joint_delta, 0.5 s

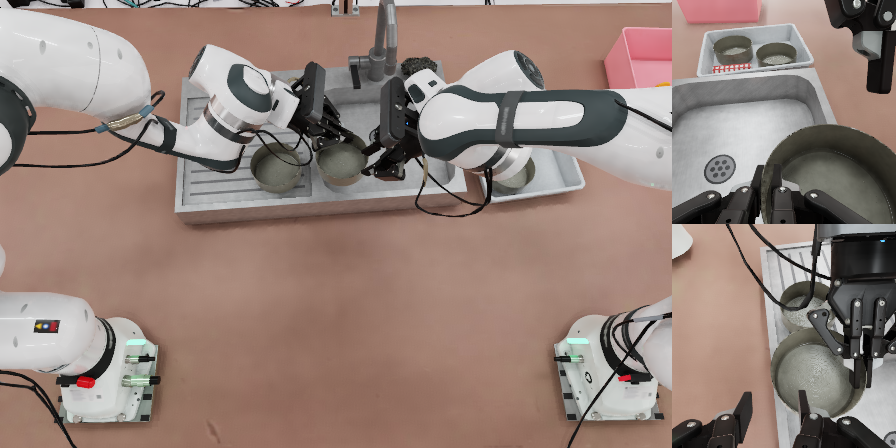R joints 34 2 19 -134 61 157 -87, 345 -26 239, 3 61 -79, 100 -5 0, 43. L joints -2 29 -45 -120 -67 159 117, 447 14 170, -3 -77 -64, -100 6 -1, 11. Camera -99 33 1037, 36 1 -93, 0 -100 -1

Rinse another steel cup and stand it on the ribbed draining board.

R444459447448519416373499 L545487540511548426486489
